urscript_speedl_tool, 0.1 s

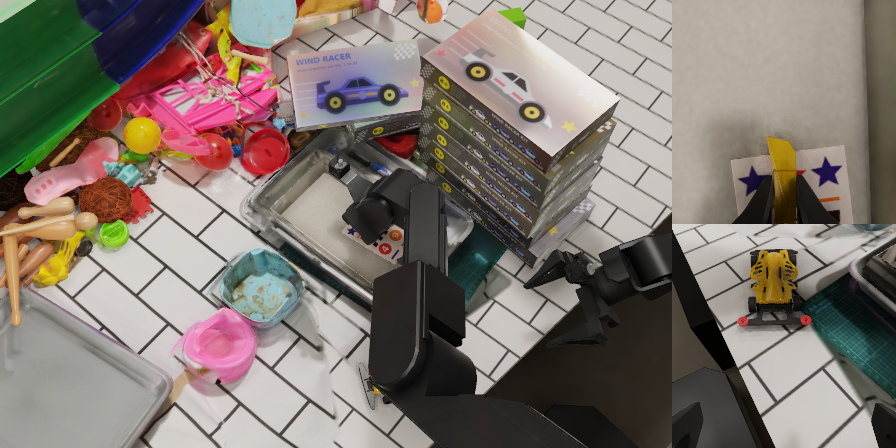R 300 1045 466, -80 57 -17, -22 0 98, 92. L 39 1128 669, -29 92 27, 67 -1 74, 12. Camera 1151, 0 86 51, 100 0 0

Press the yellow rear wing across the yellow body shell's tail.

speedl(in_tool([0.000, 0.000, 0.000, 0.00, 0.00, 0.00]), a=5) # right
rq_move(18) # right
speedl(in_tool([0.002, -0.009, -0.112, -0.04, -0.10, 0.07]), a=5) # left
rq_move(255) # left
